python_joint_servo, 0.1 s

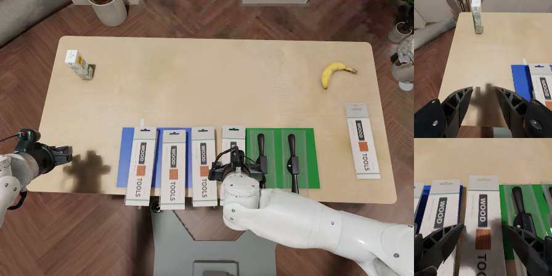R joints -21 -61 -8 -100 124 6 -70, 453 -27 54, 51 2 -86, 3 -100 0, 73. L joints 10 -2 6 -96 -101 43 15, 450 470 140, 50 3 -86, 6 -100 0, 42. Camera 293 32 854, 29 3 -96, 7 -100 -1
right.servo_j([-0.368, -1.067, -0.140, -1.747, 2.164, 0.104, -1.228])
right.gripper.move(0.073)
left.servo_j([0.170, -0.030, 0.100, -1.672, -1.758, 0.744, 0.258])
left.gripper.move(0.042)

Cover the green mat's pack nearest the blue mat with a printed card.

right.servo_j([-0.353, -1.071, -0.165, -1.744, 2.174, 0.092, -1.219])
right.gripper.move(0.067)
